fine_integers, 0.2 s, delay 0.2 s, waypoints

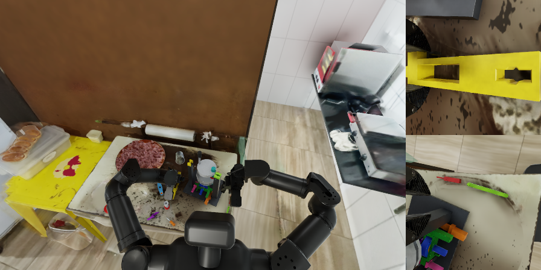R 391 -106 205, 17 11 -98, 0 99 12, 25. L 565 202 20, 49 -8 -87, 15 99 0, 43. Camera -121 26 1207, 68 1 -73, 4 -100 2
39144,-10556,20518,192,29637,1716,2503,56509,20154,1952,1894,26138,-564,4286

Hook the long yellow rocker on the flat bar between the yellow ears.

39136,-10201,20422,-63,29458,1583,5280,56471,20172,2449,1892,26168,-492,0
